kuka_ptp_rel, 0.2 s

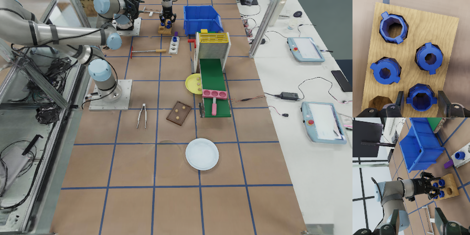R joints 119 -124 147 -175 -67 77, 227 22 366, 52 73 -44, -25 -36 -90, 50. L joints -77 -91 -141 -37 90 -78, 370 321 42, 0 0 -100, 100 5 0, 49. Camera 427 -1124 998, 0 50 -87, 100 -1 -1

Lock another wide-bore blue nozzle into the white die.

R: GRIP(50.1)
L: PTP_REL {A1 0.00, A2 0.16, A3 0.06, A4 -0.24, A5 0.00, A6 0.00}
L: GRIP(9.6)
